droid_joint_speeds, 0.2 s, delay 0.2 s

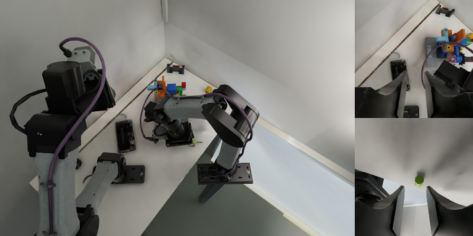R joints 56 96 53 -61 4 -34, 127 -79 30, -9 -25 -96, 100 -1 -9, 34. L joints -5 39 76 -68 0 -11, 164 182 325, 85 -9 -51, 0 -99 17, 26. Camera -192 -8 837, 47 -2 -88, -2 -100 1

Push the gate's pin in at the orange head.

[-0.01, 0.02, -0.06, 0.08, 0.00, -0.01, 0.60, 0.00, 0.00, 0.00, 0.00, 0.00, 0.00, 0.70]
